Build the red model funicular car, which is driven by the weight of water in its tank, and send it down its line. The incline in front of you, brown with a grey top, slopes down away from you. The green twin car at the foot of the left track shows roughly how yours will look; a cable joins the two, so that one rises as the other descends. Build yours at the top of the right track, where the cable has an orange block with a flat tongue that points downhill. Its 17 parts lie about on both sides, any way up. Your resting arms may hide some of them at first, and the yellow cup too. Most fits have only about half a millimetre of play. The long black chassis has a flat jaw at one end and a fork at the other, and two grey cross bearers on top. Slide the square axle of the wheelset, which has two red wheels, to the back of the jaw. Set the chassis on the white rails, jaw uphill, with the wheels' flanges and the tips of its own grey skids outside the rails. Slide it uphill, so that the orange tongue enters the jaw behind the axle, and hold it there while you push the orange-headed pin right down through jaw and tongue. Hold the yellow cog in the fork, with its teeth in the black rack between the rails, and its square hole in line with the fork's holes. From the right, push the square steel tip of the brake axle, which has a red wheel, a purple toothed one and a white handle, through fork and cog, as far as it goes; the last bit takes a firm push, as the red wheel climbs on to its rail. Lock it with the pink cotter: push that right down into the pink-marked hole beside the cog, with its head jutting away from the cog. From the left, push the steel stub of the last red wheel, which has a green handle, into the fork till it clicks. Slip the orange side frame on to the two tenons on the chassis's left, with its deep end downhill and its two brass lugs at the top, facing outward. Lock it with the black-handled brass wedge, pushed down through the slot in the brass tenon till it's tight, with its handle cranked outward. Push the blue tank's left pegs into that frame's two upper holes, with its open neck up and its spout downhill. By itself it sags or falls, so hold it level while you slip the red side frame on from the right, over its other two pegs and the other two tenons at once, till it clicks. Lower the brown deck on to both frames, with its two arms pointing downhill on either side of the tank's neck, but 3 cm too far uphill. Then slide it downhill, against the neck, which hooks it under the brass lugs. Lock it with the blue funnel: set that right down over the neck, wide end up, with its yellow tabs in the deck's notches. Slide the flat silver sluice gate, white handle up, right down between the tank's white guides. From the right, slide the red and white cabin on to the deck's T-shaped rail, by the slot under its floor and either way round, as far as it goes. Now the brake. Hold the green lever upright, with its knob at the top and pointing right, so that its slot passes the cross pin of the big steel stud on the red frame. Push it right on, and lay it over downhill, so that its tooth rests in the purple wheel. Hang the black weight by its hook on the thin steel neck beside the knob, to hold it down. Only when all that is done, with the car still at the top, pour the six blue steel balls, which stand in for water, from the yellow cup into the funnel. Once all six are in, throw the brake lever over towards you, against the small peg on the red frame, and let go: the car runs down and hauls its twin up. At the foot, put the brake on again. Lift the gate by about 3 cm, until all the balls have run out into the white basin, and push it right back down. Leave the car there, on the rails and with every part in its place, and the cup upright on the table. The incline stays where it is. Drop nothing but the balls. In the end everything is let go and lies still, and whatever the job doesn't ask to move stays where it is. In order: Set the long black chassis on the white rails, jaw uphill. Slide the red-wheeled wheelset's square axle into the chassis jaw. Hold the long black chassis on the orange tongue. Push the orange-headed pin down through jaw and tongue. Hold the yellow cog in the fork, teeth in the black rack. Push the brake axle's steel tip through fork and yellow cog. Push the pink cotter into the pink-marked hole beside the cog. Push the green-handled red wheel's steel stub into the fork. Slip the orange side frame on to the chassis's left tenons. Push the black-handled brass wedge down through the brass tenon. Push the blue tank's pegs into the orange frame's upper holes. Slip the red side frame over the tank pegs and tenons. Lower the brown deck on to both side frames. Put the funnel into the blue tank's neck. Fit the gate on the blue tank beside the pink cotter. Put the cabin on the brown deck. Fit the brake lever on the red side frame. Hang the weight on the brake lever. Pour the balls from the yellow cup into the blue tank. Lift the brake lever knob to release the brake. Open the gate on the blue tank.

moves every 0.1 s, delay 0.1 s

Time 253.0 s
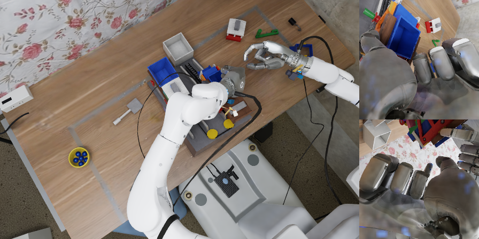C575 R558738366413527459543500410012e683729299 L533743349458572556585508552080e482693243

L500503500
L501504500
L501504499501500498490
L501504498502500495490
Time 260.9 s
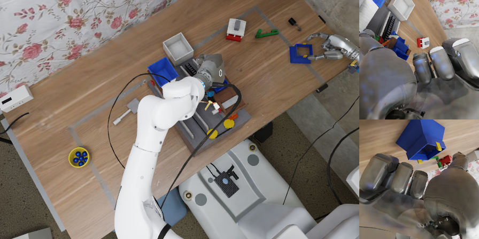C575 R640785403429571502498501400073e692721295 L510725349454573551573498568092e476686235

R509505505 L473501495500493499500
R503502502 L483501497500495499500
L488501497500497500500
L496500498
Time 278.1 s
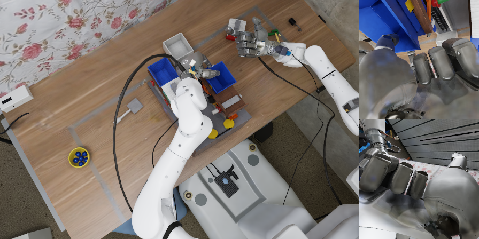C575 R549708381468408478592464518067e650736315 L527738357556583502446535576016e483703237

L480466502
L479475502502499502500
L480487500502499503500
L472498493502499504500
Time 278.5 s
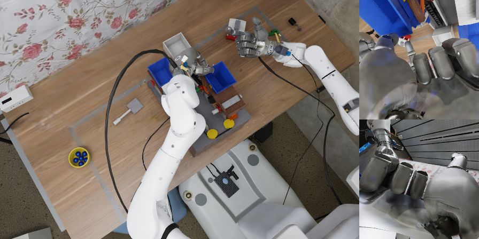C575 R549708381468408478592464518067e650736315 L522731357555583502445534576016e480700235

L461501489502499505500
L447506484502498507500
L440509481502498508500
L435515480502497509508
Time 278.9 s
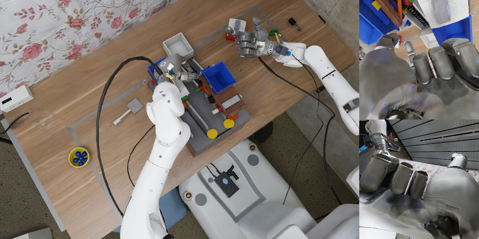C575 R549708381468408478592464518067e650736315 L507734352549587504442529577016e477698226

L436519480503497509508
L439525480502497508510
L440529479502497508507
L443533480502497507508
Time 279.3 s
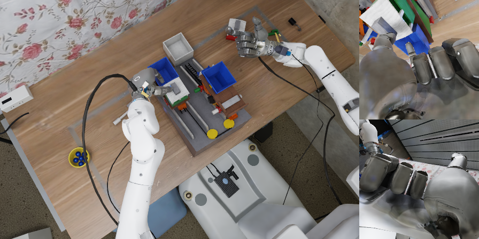C575 R549708381468408478592464518067e650736315 L483743344538592508438519576027e475697213

L445537480501497507506
L447541481501498507505
L450543482501498506500
L451546482501498506500
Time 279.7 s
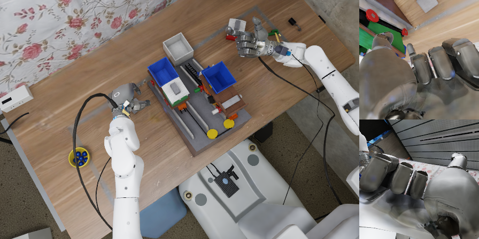C575 R549708381468408478592464518067e650736315 L460760336528595511434510574034e476699206

L453547483501498506500
L457545485501498505500
L462542487501498505500
L467535489501499504500
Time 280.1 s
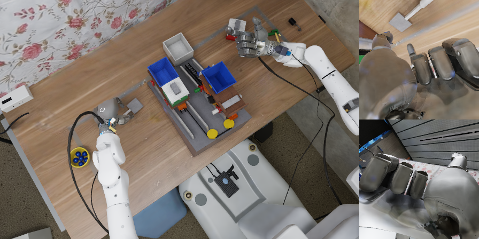C575 R549708381468408478592464518067e650736315 L443779329519597513432504573035e478704207

L472530491501499503500
L477522495501499503500
L481517497501499503500
L487509500
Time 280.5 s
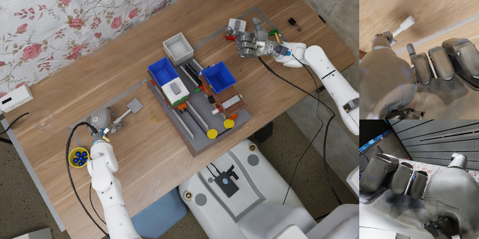C575 R549708381468408478592464518067e650736315 L435789325516598513431501573035e479707211

L491503501
L495497504
L497495504
L499494505
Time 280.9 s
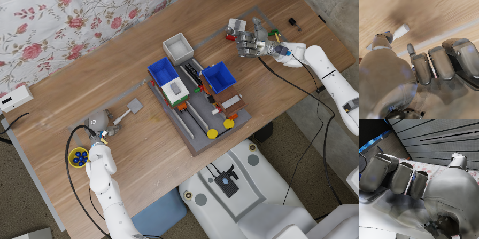C575 R549708381468408478592464518067e650736315 L432793324515598513431501572035e480708213

L499494505
L499494504
L499494504
L499495504
L499496503
L500498502
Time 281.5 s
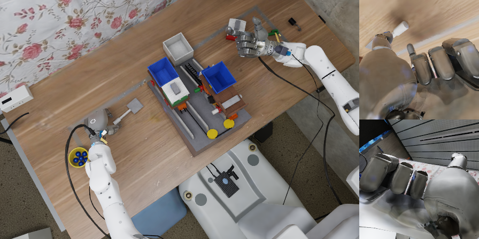C575 R549708381468408478592464518067e650736315 L432792325515598514431500572035e480708214

hold
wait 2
L501511501
L501523503501500501500
L502526502
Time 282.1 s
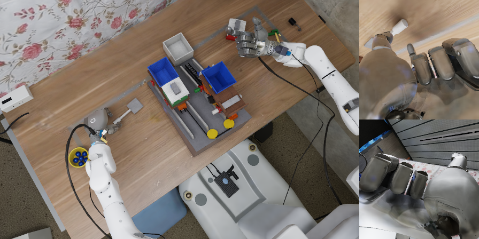C575 R549708381468408478592464518067e650736315 L432793326514598515431498572035e480709215

L503522500
L501514499
L501509499
L500507499
